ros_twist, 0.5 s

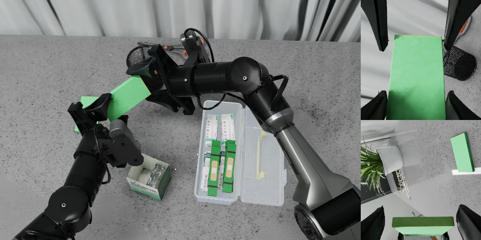R 407 110 212, 21 87 -45, -26 -39 -88, 69. L 351 165 204, 95 -20 -22, -28 -40 -87, 55. Camera 3 5 859, 45 4 -89, 4 -100 -2

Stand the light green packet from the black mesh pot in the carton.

right_twist: {linear: {x: 0.002, y: 0.002, z: -0.001}, angular: {x: 0.00, y: -0.01, z: 0.00}}
right_gripper: {position: 0.048}
left_twist: {linear: {x: 0.000, y: 0.000, z: 0.000}, angular: {x: 0.00, y: 0.00, z: 0.00}}
left_gripper: {position: 0.049}
